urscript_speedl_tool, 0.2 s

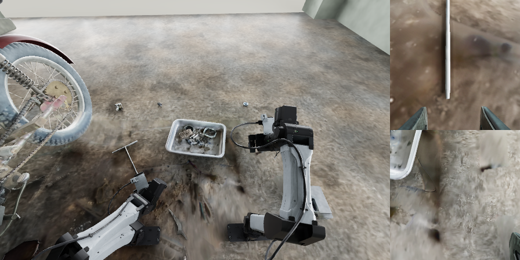R 276 582 386, -2 89 46, 100 -1 6, 98. L -264 835 300, -40 66 63, 84 0 54, 41. Camera 892, 0 78 62, 100 1 0

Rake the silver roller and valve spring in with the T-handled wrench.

speedl(in_tool([0.000, 0.000, 0.000, 0.00, 0.00, 0.00]), a=5) # right
rq_move(0) # right
speedl(in_tool([-0.023, 0.002, 0.020, -0.01, 0.00, -0.01]), a=5) # left
rq_move(152) # left
